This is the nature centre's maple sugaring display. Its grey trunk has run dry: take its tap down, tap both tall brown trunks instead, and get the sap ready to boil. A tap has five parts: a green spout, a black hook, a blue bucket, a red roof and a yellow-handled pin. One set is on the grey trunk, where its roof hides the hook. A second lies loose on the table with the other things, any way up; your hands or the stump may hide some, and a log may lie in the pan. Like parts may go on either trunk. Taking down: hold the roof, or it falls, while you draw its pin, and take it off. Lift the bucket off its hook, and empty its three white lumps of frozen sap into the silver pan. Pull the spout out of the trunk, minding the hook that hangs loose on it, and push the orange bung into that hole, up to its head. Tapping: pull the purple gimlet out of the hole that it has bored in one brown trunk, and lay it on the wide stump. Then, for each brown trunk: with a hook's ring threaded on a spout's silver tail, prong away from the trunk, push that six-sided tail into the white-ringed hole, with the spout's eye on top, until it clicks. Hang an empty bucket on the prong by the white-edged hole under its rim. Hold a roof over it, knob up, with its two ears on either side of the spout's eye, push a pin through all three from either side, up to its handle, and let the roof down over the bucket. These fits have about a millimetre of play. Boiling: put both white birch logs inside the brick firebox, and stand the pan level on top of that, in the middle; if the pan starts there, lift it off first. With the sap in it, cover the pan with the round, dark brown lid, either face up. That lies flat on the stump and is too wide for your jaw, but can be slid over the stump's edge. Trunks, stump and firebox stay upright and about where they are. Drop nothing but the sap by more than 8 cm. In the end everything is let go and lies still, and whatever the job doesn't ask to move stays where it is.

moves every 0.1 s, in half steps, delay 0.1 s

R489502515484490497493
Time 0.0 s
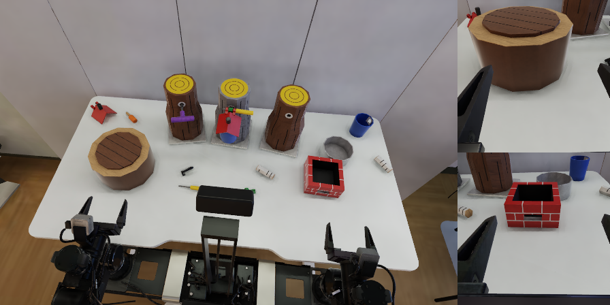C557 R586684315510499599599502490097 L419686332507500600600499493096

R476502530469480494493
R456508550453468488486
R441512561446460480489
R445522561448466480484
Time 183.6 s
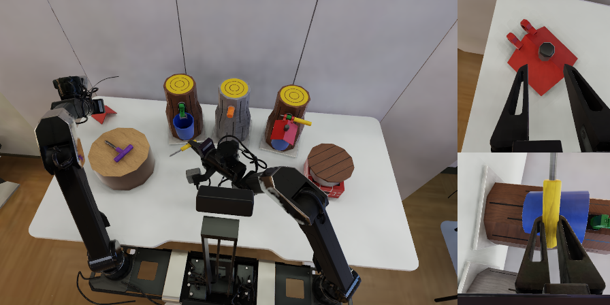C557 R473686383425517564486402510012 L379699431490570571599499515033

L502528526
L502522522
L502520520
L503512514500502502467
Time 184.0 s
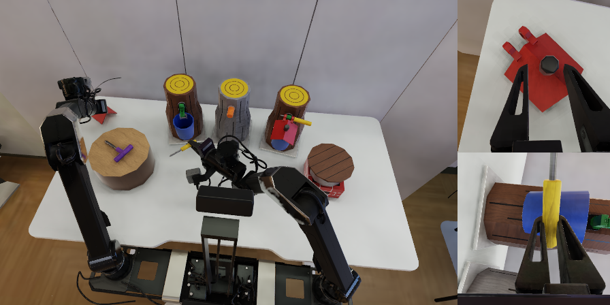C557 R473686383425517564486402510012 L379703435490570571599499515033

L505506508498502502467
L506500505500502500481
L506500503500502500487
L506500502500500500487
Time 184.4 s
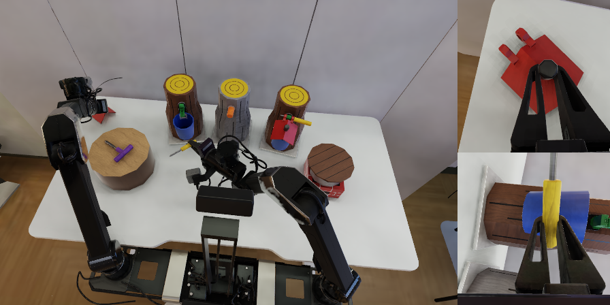C557 R473686383425517564486402510012 L379704436489570571599500515014

L504500502500500500487
L504484502
L502470500
L502452500
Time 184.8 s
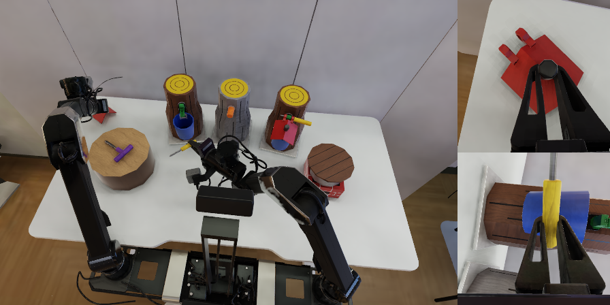C557 R473686383425517564486402510012 L379704436490571570599500515014

L500442502
L500446504
L500460504
L500482500
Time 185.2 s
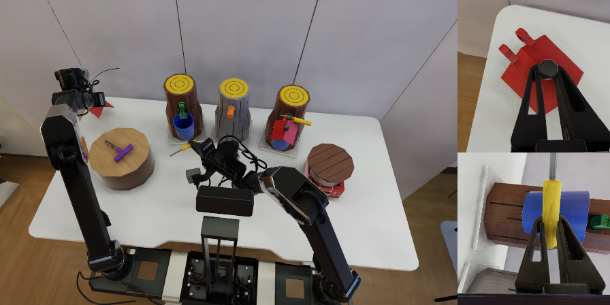C557 R473686383425517564486402510012 L379696436490571570599500515014

L500492500
hold
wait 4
L501482486
L504468470
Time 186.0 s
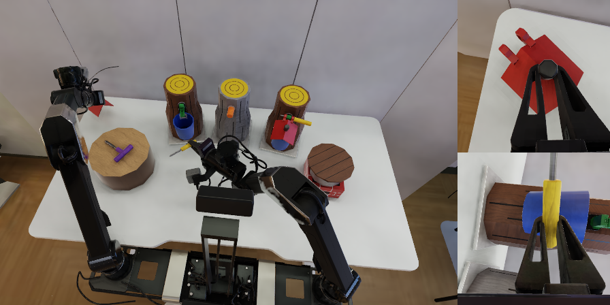C557 R473686383425517564486402510012 L379694436490570570599500515014

L520444446502504502490
L538432427502510502490
L570430420506518503490
L596432422510524505490
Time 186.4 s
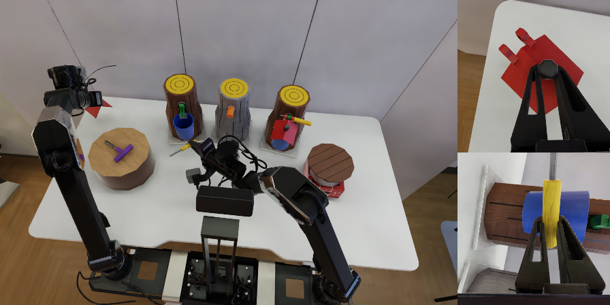C557 R473686383425517564486402510012 L383687428491570571599500512014

L614440422508528505490
L614442420508528505490
L610442421510528505490
L608444421510528505490
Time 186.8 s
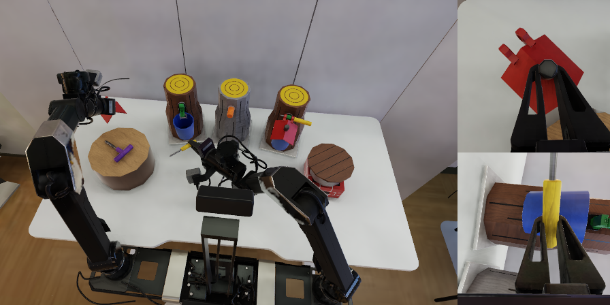C557 R473686383425517564486402510012 L405675412503567574600504493014

L608444423509528507490
L610446421509530507490
R509486491508508505490 L612444421508530505490
R519472482515516509490 L608444423510528503490
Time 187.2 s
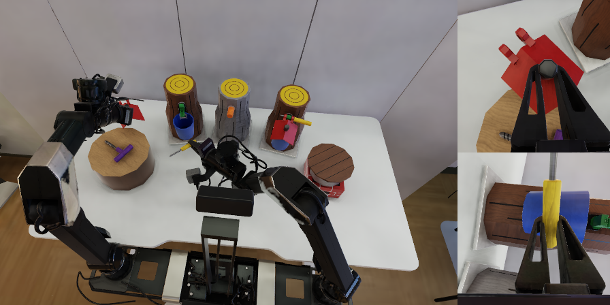C557 R473685383426516565487401509012 L427664398515563576596509473014

R532456473525526516490 L608444425510530503490
R546438472536536521490 L608448423508530505490
R552446522532532519490 L610448423508530505490
R554462572523526516490 L612444425508530503490
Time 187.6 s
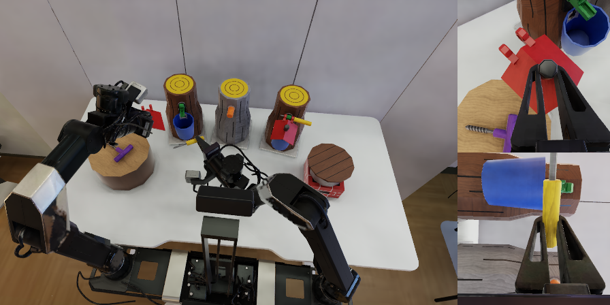C557 R480675381440493580499400491012 L448655383527561575589515456014

R563472609519528514490 L602480468506524503490
R558472614517526515490 L593518510504518504490
R540472595515520511490 L560546543498508502490
R528478578513516509490 L534558553494504502490
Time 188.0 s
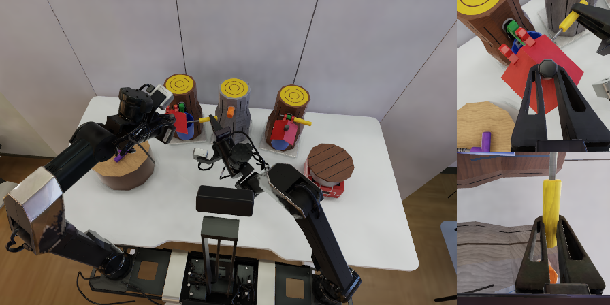C557 R491668399456477587506403478012 L466650378537556574581519445014

R507488556506508505490 L512546551
R491498543 L502536546
R490498523 L498522528
R497498508 L497514512
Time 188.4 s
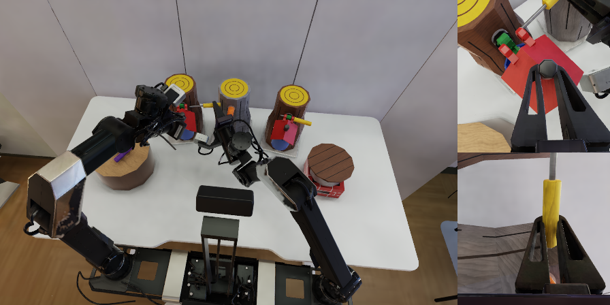C557 R492666409462472588508404473012 L469658387537558572581518444014

L498506504
L498504502
L498504502
L498504502
L498504502
L498504502
hold
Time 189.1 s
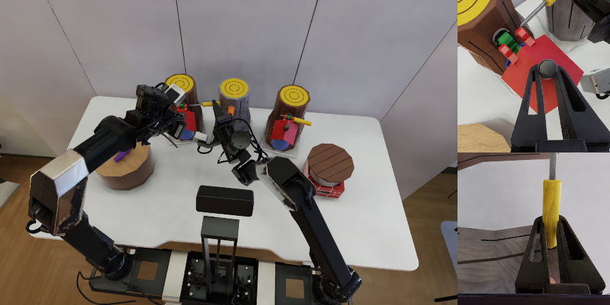C557 R492666410462472588508404473012 L469659387537558572581518444014

hold
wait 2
L498504506
L497510510
L497512510
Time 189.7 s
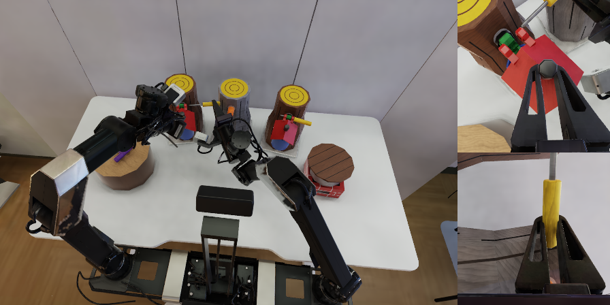C557 R492666410462472588508404473012 L469659388537558573581518444014

L499512508
L499510508
L499508508
L499510508
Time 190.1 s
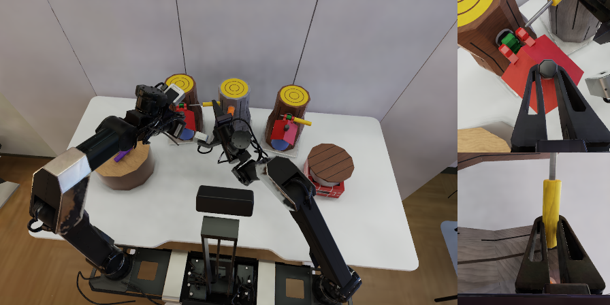C557 R492666410462472588508404473012 L468660390537558573581518444014

L499510508
L499510508
L499510508
L499510508
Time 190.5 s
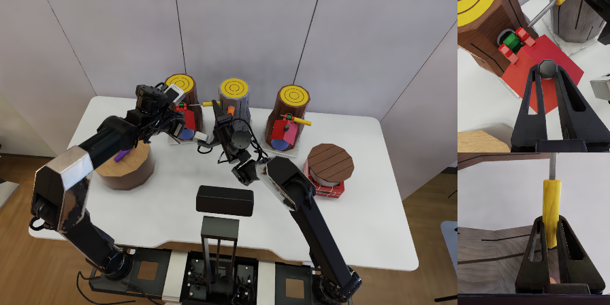C557 R492666410462472588508404473012 L468662391537558573581518444014

L499512508
L498508506
L500506502
L500502500
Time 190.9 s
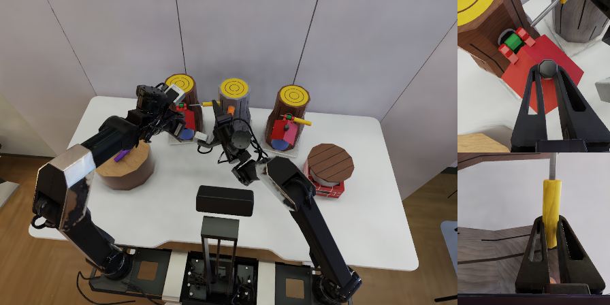C557 R492666410462472588508404473012 L468663392537558573581518444014

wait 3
R496500498
R490500497
R488500497
R488500497
R490500497
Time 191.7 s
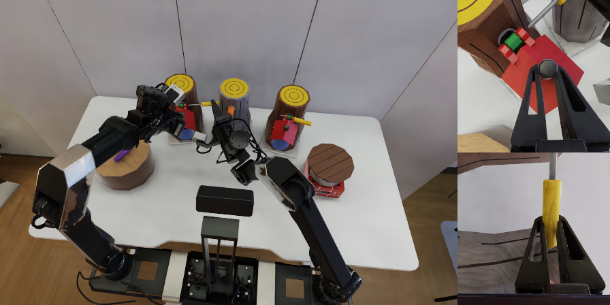C557 R491666410462472588508404473012 L468663392537558573581518444014

R490500497
R488500497
R486500497
R486500497
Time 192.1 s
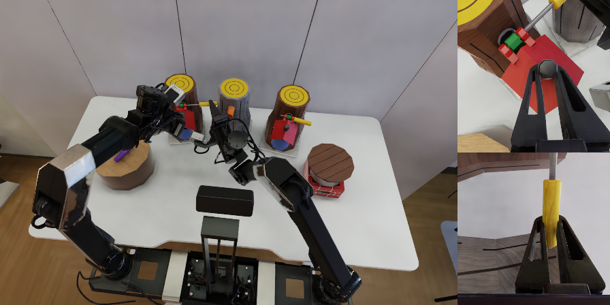C557 R489666410462472588508404473012 L468663392537558573581518444014

R486500497
R486500495
R484500495
R482500495
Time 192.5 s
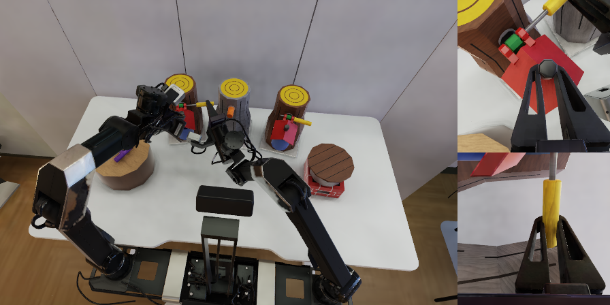C557 R487666409462472588508404473012 L468663392537558573581518444014

R480500496
R480498496
R480498496
R488498497
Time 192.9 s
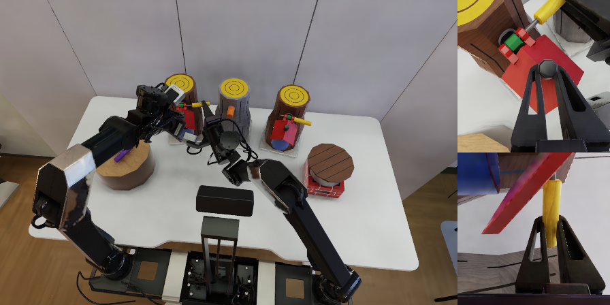C557 R483665409462472588508404473012 L468663392537558573581518444014

R488498497
R486498497
R488500497
R488498497
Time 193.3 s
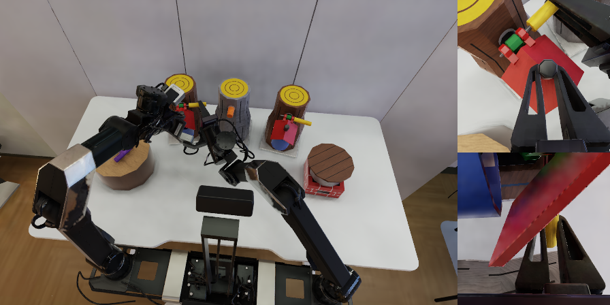C557 R481665408461472588508404473012 L468663392537558573581518444014

R486498497
R488498497
R494498498
R498500498
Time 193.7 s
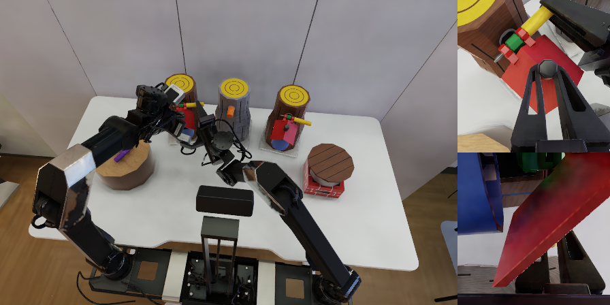C557 R479665408462472588508404473012 L468663393537558573581518445014

hold
hold
hold
hold
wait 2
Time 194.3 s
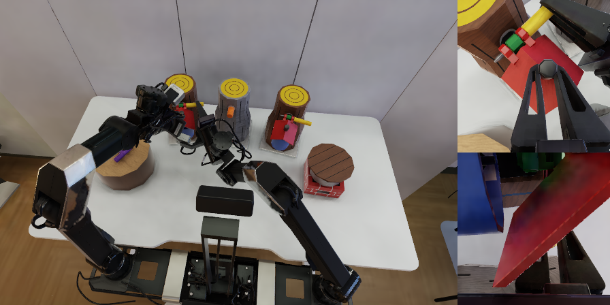C557 R479665408462472588508404473012 L468663393537558573581518445014

L500500500508502501490
L500498498514502503490
L500502496514500503490
L502502496514500503490
R498500498500498500515 L502502496508500501515
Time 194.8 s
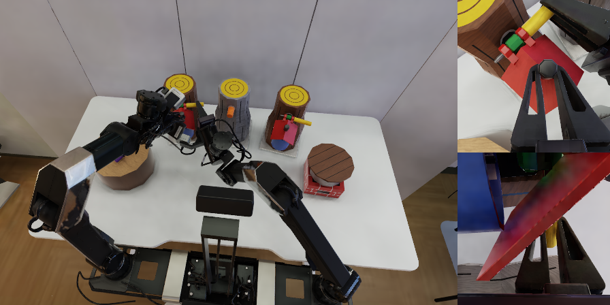C557 R479665408462472588508404473012 L468664393536553577580524445014

R498500498500498500515 L502500496504500500515
R500500498500500500512 L502498498502500500512
R504500502
R504498504
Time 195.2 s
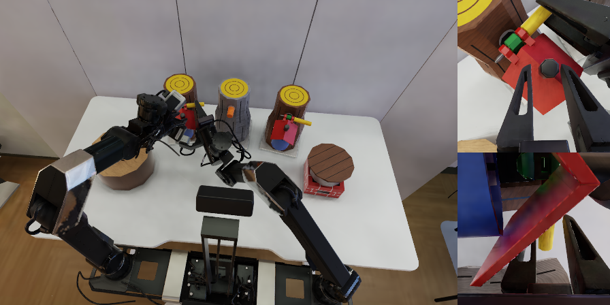C557 R478665408461472588508404473026 L468665392536551578580525446028

R502498502
R502500502
R511506485 L493488485
R517508468 L483480469
R524518448 L474464448
R526518432 L467454437
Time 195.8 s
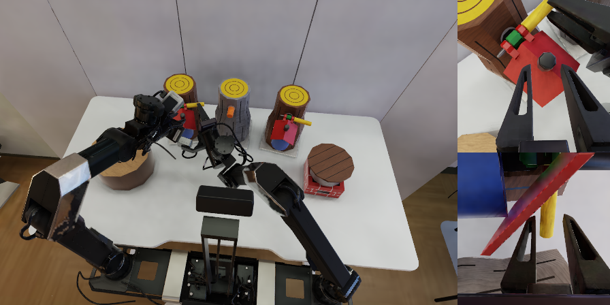C557 R481667404462472588508404473026 L466662389536551578580526446028

R556512429491502513500 L432456435499488490500
R583502431482506526500 L401466438497478482500
R609482439479512536500 L373472440498470480500
R620474442477514540500 L363478443498468478500
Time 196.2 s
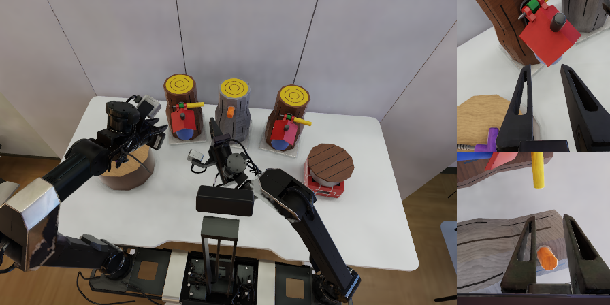C557 R493668391469475592521404480026 L453656377533550580586518452028

R622476442475514542500 L361476443498466478500
R622478442473514540500 L359476445498464478500
R622476442473514540500 L371478448498466480500
R624474442475514540500 L378482454497466484500
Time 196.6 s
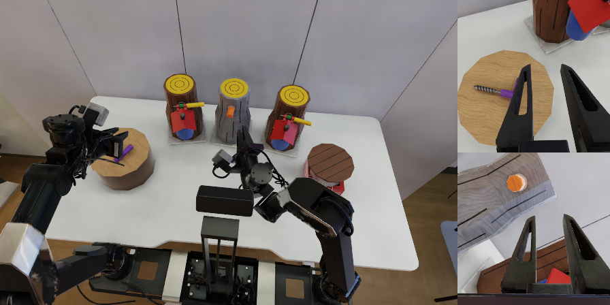C557 R517664380485485598549413494026 L428652366526549584595502469028

R624474442475514540500 L407486470497472488500
R624476442475514540500 L430492482497478490500
R624470442475514542500 L465498491498490496500
R622466442476514544500 L482500499498492498500
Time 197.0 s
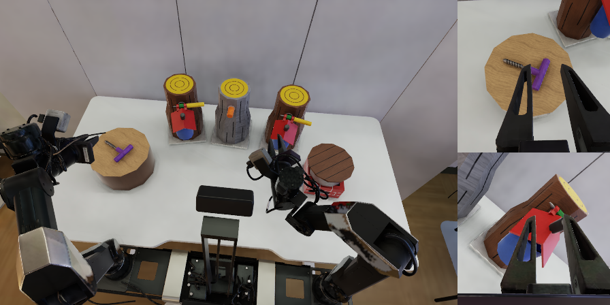C557 R540660370497501600574432503026 L413650360518548586598494483028

R622464442478514544500 L494500500
R622460442480516544500
R624460442480516544500
R626458441480518544500
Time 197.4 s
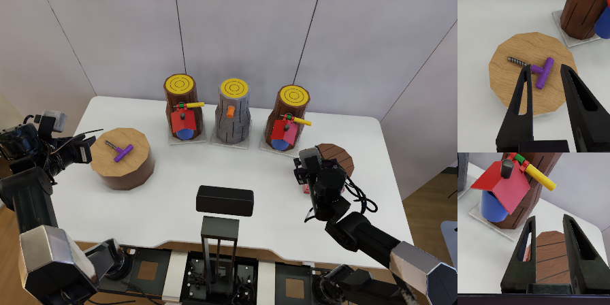C557 R561657360502519598589456506026 L412650360516548586599494485028

R626460443479520542500
R626460445479520540500
R613466455483520534500
R603472459482520530500
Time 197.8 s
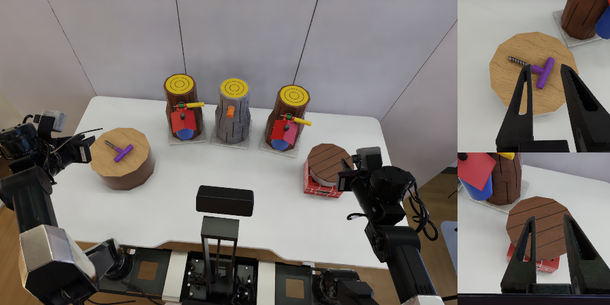C557 R584652348500538593599489505026 L411650360516548586599494485028

R590478469484520525500
R578482475488518521500
R547488486493510513500
R524494496498506504500
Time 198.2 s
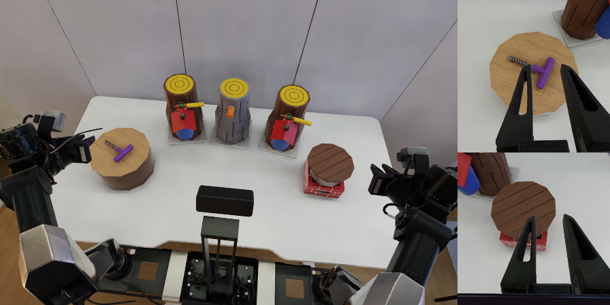C557 R599648341501547588600505496026 L411650360516548586599494485028

R504496500
hold
hold
hold
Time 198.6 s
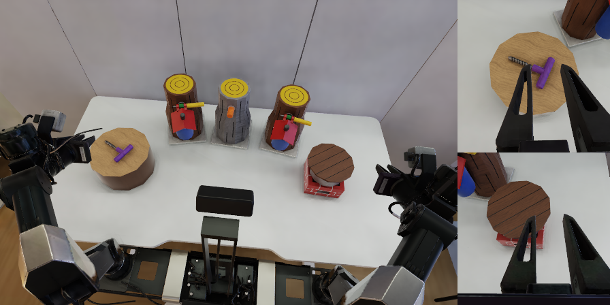C557 R601648341502547588600506495026 L411650360516548586599494485028

hold
hold
hold
hold
hold
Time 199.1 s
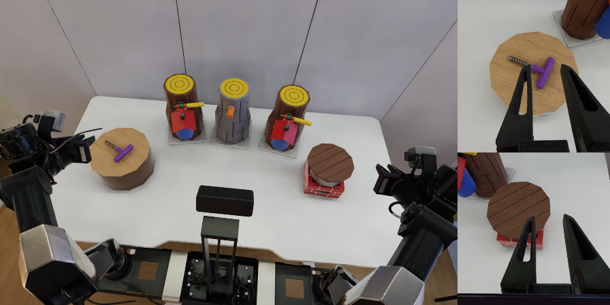C557 R601648341502547588600506495026 L411650360516548586599494485028

hold
hold
hold
hold
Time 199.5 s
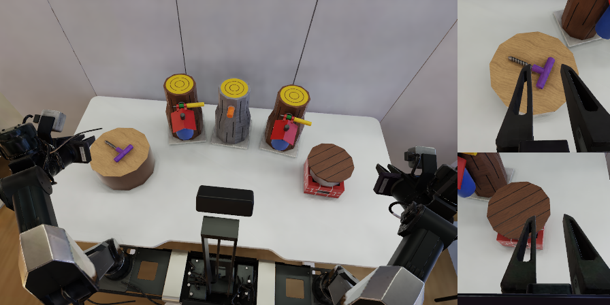C557 R601648341502547588600506495026 L411650360516548586599494485028

hold
hold
hold
hold
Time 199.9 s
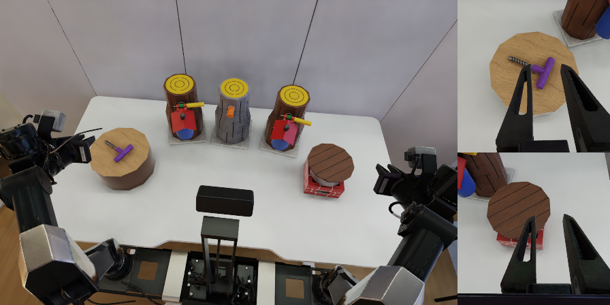C557 R601648341502547588600506495026 L411650360516548586599494485028

done
